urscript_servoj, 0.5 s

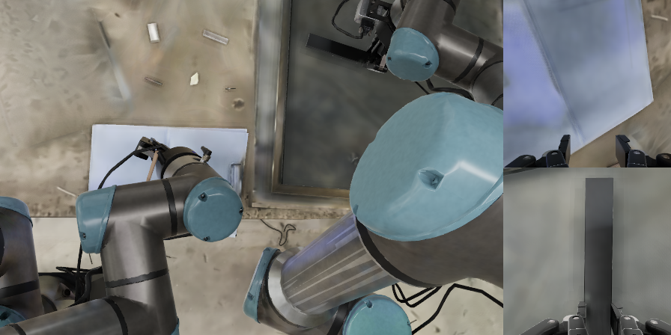R joints 66 -71 114 -133 -90 82, 533 -371 35, -1 0 -100, 96 -27 -1, 29. L joints 12 -98 140 -119 -62 -58, 309 61 79, 42 29 -86, 29 86 43, 50. Camera 153 -12 863, 16 -12 -98, 0 -99 12
servoj([1.1493, -1.2327, 1.9863, -2.3155, -1.5703, 1.4288]) # right
rq_move(172) # right
servoj([0.2077, -1.7132, 2.4439, -2.0802, -1.0839, -1.0197]) # left
rq_move(110) # left

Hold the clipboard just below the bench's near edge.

servoj([1.2287, -1.3736, 2.0385, -2.2284, -1.5791, 1.7148]) # right
rq_move(254) # right
servoj([-0.7062, -1.5760, 2.5581, -1.4151, -0.9831, -1.5983]) # left
rq_move(111) # left
